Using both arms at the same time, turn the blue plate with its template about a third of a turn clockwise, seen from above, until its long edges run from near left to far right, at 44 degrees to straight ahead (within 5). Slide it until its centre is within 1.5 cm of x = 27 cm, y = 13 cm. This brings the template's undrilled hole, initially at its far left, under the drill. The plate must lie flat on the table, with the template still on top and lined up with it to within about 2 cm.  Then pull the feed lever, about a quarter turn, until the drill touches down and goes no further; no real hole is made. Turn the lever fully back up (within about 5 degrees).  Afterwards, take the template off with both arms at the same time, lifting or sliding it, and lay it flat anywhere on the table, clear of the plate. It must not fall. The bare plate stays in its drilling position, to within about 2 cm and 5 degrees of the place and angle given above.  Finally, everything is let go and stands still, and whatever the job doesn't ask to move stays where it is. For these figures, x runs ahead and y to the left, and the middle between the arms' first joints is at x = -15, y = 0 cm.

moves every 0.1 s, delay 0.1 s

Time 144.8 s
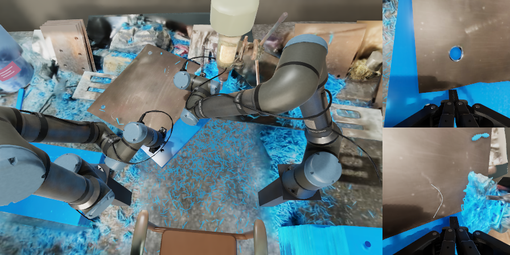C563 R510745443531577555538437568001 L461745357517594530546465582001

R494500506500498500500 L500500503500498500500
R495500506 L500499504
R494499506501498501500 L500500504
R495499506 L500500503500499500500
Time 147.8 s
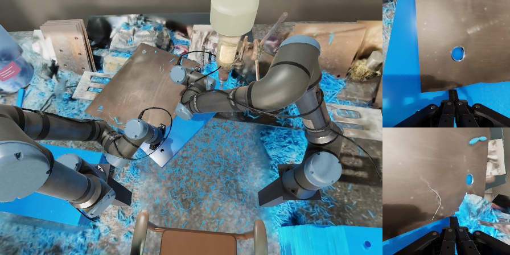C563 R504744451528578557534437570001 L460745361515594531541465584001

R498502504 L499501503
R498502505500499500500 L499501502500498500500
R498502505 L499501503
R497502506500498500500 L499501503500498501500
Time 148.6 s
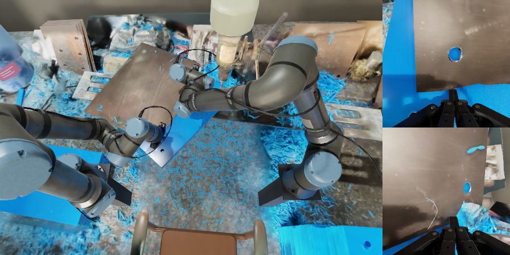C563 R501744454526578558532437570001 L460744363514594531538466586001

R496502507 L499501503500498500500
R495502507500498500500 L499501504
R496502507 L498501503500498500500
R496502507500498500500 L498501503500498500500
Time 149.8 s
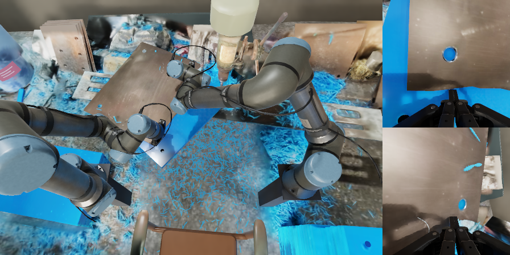C563 R495743461522577560527437572001 L460744367512594532533466588001

R496503507499498500500 L499501503
R496502506 L499501504500498501500
R496502506500498500500 L499501504
R496502506 L499501504500497500500
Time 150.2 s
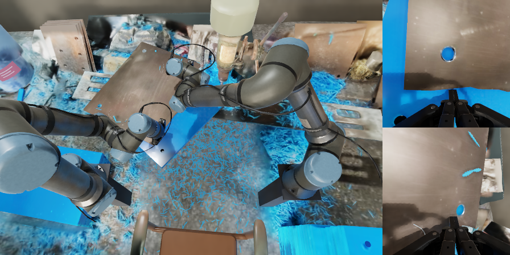C563 R493743463520578559526437573001 L460744368511594532530466589001

R496503507500498499500 L499501503
R495502507 L499501504501498500500
R496502507500498500500 L499501504
R496502506 L500501505501498500500
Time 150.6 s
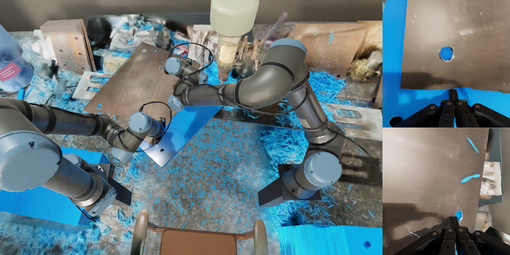C563 R491743466520578560524437574001 L460744369511594533529465589001

R496502506500498500500 L500501505
R495503506 L500501505501497500500
R496503507500498499500 L499501505
R495503507500498500500 L499501505
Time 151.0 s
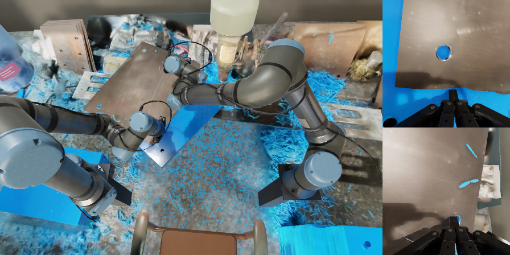C563 R489743468518577561523437574001 L460744371511593535526464590001

R496503507 L499500505501498500500
R495502507500498500500 L499500505
R495502507 L499500505501497500500
R494502507499497500500 L500501505
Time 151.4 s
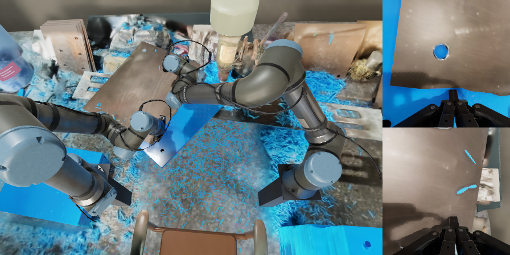C563 R487743470517577561521437574001 L460744373510593536524463590001

R494502507 L500501505501498500500
R494503506500498500500 L499501506501498500500
R494503506500498499500 L499501506
R494503507 L499501506501497500500
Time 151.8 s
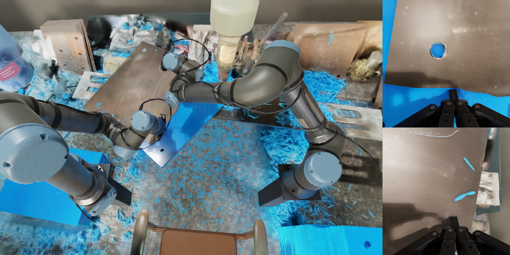C563 R485743472515577561519437575001 L460744375510592537522462590001

R493502507500498500500 L499501506
R494503507500498500500 L499501506501497500500
R494503507 L499501507501498500500
R494503507500498500500 L500501507501497500500
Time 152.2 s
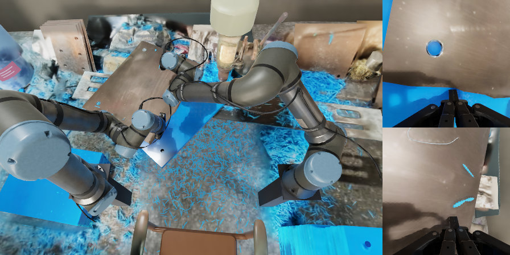C563 R482743475513577562517437576001 L460744377509592538519461590001

R494503507500498500500 L499500507
R493502507500497500500 L499500507501497501500
R493502507 L499501506
R493503507499497499500 L499501506502497500500
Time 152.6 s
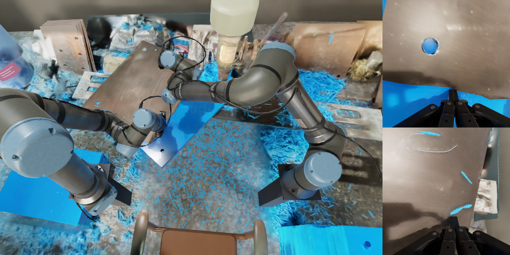C563 R480743477511577562515437576001 L460744379507592540517460590001

R493503507 L499501506
R493503507500497499500 L498501507501497500500
R493503507 L498502506
R493503507500498500500 L499501507501497500500
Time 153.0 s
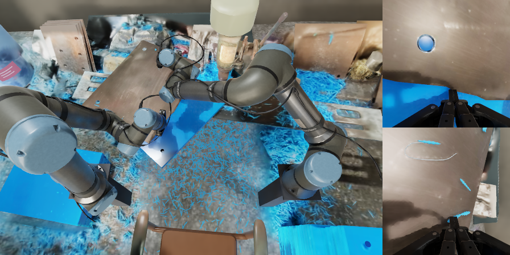C563 R477743480510577563512437576001 L460744382507591541514458590001

R493503507499498500500 L499501507501497500500
R494503506499497500500 L499500507501497500500
R493503507 L498500507501497501500
R493503507500498500500 L498501506
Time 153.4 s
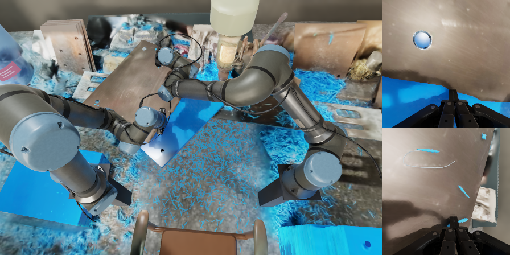C563 R474743482508578563510437577001 L460744384506590542511457590001

R493503507500498500500 L498501506501497500500
R500500500500500500500 L500500500500500500500
R500500500500500500500 L500500500
R502501499
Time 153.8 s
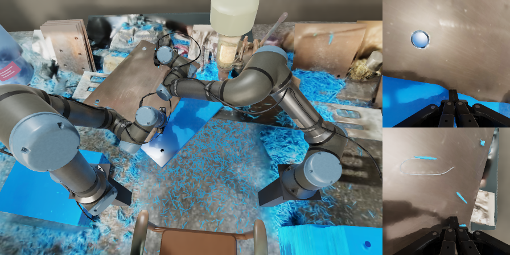C563 R473743483507578563510437577001 L460743385505590543511457589001

hold
R500502500
R501502500
R501502500
R501502500
R501502500
R501502500
R500496499 L496495499
R499490497 L493490497
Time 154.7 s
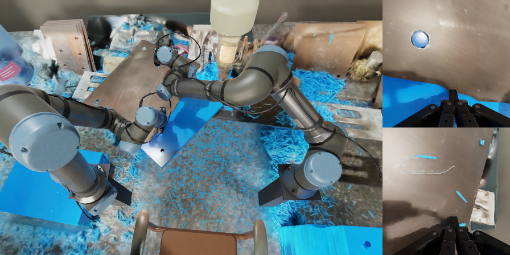C563 R472743483507578563509437577001 L460743385506590543510457589001

R506487487500503500500 L483481496
R513486478500506500500 L477476496
R523492470500510500500 L462477508499496498500
R526495468500511500500 L453484520498493497500
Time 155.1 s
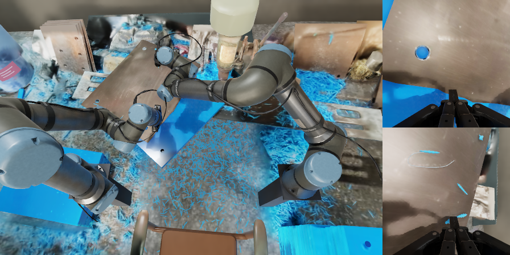C563 R477740477512578562514437577001 L453735384506590543510457590001

R528497466501511500500 L443490531497490496500
R527497466501511500500 L441492534496490496500
R528498465500511500500 L439493537496489496500
R528498466500511500500 L440493539496488496500
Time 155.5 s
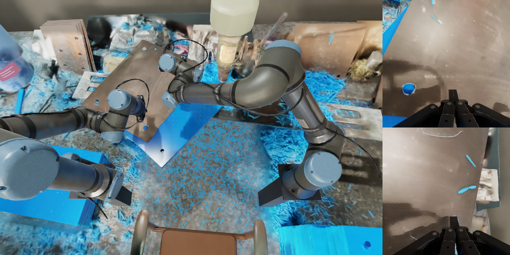C563 R486740466519578560523437574001 L434731395505591540497460591001

R528498466500511500500 L446493544497488495500
R527498466501511500500 L450492549497487495500
R525499469500510500500 L458494556496486494500
R523500471500509500500 L463494560495485494500
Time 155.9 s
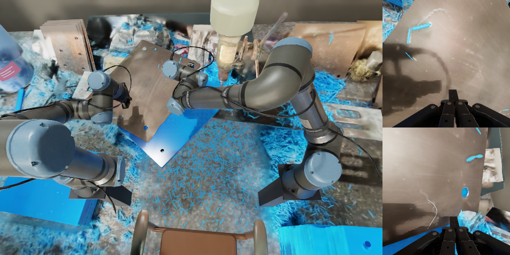C563 R498741452529577556534437569001 L412728414504593537478465591001

R514504482500506501500 L474496565495484493500
R506508490500504501500 L480496567495484494500
R500509498 L490497570495484494500
R499510500 L494498570496485494500
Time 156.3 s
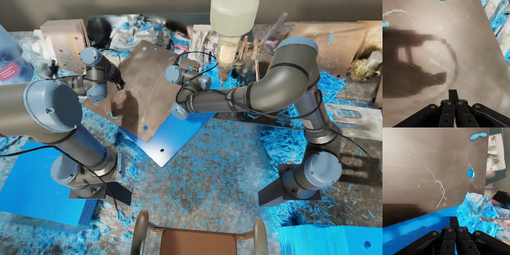C563 R501743447532578554539437567001 L404726439505595532457473586001

R498506501 L501499570496485494500
R499503500 L504500570496485494500
L509500570495485494500
L511502569495486494500
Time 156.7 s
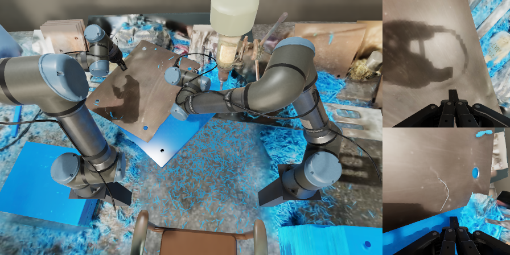C563 R501745447532578554539437567001 L405726465506596529439481577001

L517503568495486494500
L520504567496487495500
L526506565496488495500
L528507564497489495500
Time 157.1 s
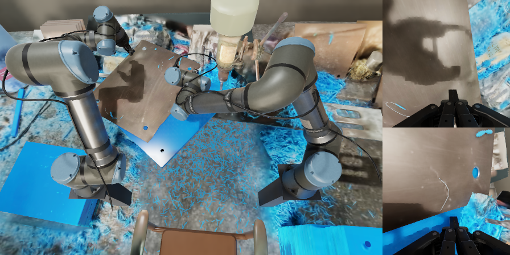C563 R501745447532578554539437567001 L411726490508597525426489567001

L535509561497490496500
L538510559497490496500
L542511556497491497500
L542511555497492497500
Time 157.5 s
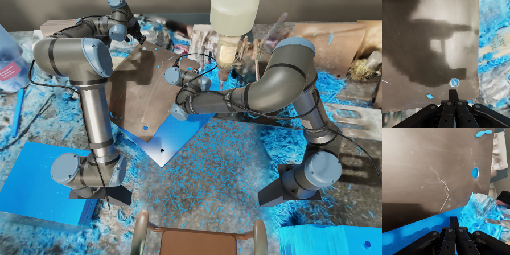C563 R501745447532578554539437567001 L424729512510597523418495557001

L541515550498493497500
L537518546498493497500
L523529528498496498500
L511536513
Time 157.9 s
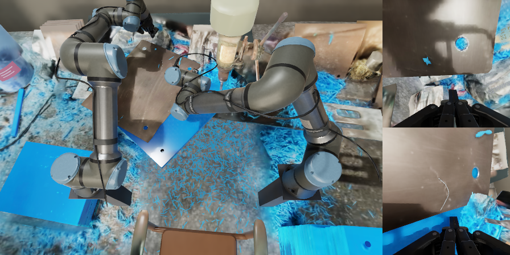C563 R501745447532578554539437567001 L438735529512597522413499550001

L501536499
L499531498
L499525496
L498521496
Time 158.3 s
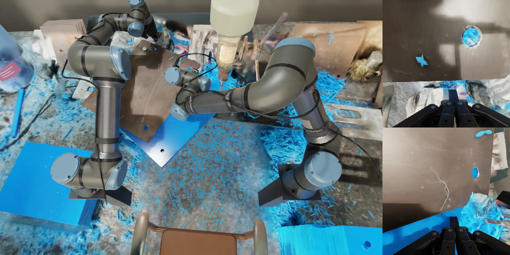C563 R501745447532578554539437567001 L438744529512597521413500550001

L498513497
L499507498
L499504500
L499503500
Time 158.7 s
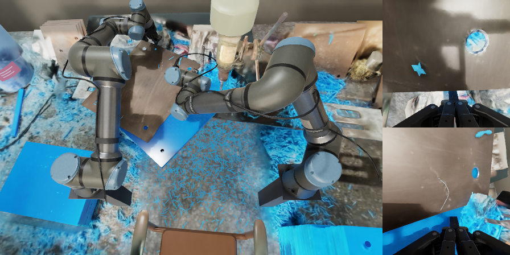C563 R501745447532578554539437567001 L438748529512597521413500550001

L499503500
hold
hold
hold
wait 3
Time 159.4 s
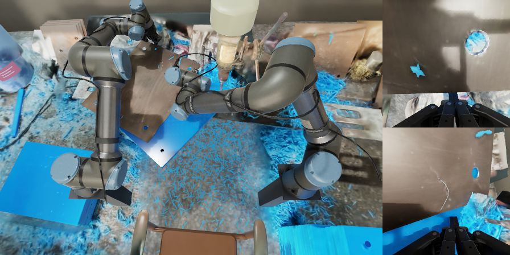C563 R501745447532578554539437567001 L438749529512597521413500550001

R499500501 L499500498
R497500501 L498500496
R497500502 L498500494
R497502502 L498497495
R498503501 L498497496
R499502501 L498497497
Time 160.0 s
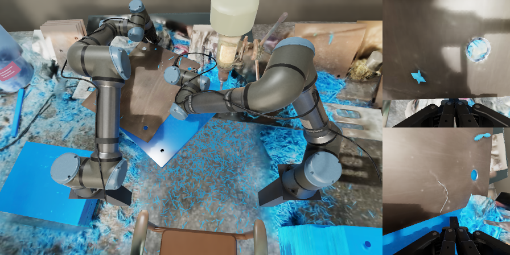C563 R500744448531578554539437567001 L437750527512597520413500550001

R499502501 L499497498
R499502501 L499497498
R499502501 L498497499
R499502501 L497497499
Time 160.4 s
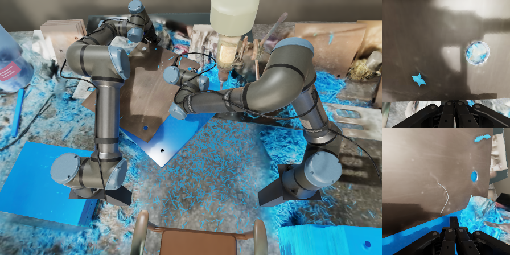C563 R499744448531578554539437567001 L436749526512597521414500550001

R499502502500499499500 L497498499500499500500
R499503502 L497498499
R499502502 L496498499
R499503501 L496498500
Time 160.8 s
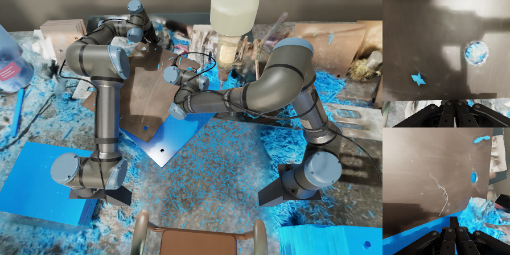C563 R499744448531578555538437567001 L436749526512597521413500550001

R498502502 L496498499
R499503502 L496498500500499500500
R498502502 L496498500
R499502502500499500500 L496499500
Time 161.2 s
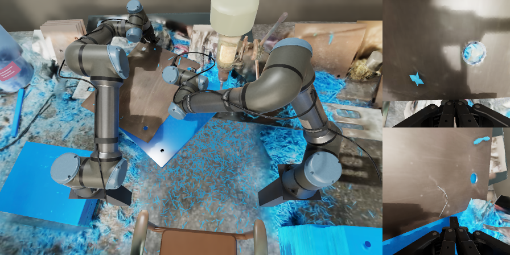C563 R498744449531578555539437567001 L434749526512597521413500549001

R499502502 L496499499
R499503502 L496499499500499500500
R499503501 L495498499
R498503502500499499500 L495498499
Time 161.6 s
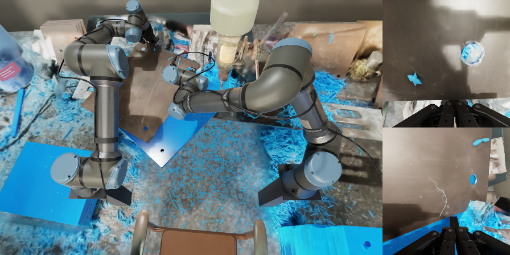C563 R498744450530578555538437568000 L433749526512597521412500548001

R498503502 L495498499500499500500
R499503502 L495499499
R498503502499499500500 L494499500
R498503502 L494499500500499501500
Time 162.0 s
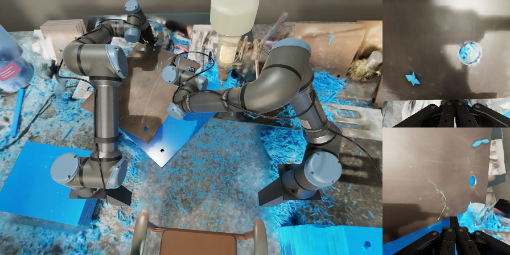C563 R497744450530577556537437568000 L432749526512597521412500548001

R497503503 L494498499
R497503503500499499500 L493498499500498500500
R497503503 L493498499
R498503503500498499500 L492498500
